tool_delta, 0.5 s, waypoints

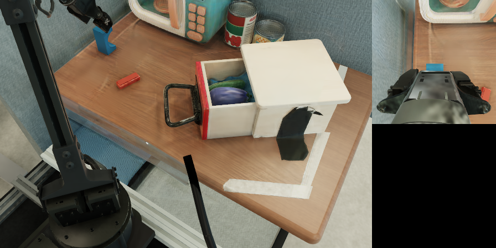R -184 422 589, 27 86 42, 84 0 -55, 48. Camera 504, 0 79 61, 100 0 0

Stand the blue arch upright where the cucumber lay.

R485504531498499502496
